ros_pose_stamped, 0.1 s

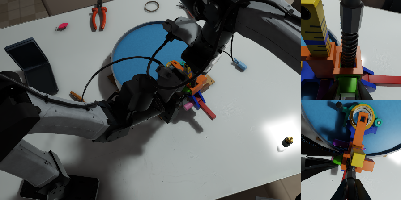R 296 -21 190, 12 21 -97, 86 -52 -1, 9. L 270 5 104, 63 -64 -43, -70 -71 3, 18. Camera -88 -1 737, 46 12 -88, 13 -99 -7
right_pose: {position: {x: 0.2957, y: -0.0214, z: 0.1900}, orientation: {x: -0.865, y: -0.487, z: -0.102, w: 0.061}}
right_gripper: {position: 0.0094}
left_pose: {position: {x: 0.2703, y: 0.0046, z: 0.1044}, orientation: {x: 0.786, y: -0.314, z: 0.486, w: 0.215}}
left_gripper: {position: 0.0180}

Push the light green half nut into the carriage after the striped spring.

right_pose: {position: {x: 0.2965, y: -0.0197, z: 0.1847}, orientation: {x: -0.868, y: -0.483, z: -0.096, w: 0.058}}
right_gripper: {position: 0.0000}
left_pose: {position: {x: 0.2713, y: 0.0050, z: 0.1024}, orientation: {x: 0.786, y: -0.316, z: 0.486, w: 0.217}}
left_gripper: {position: 0.0043}
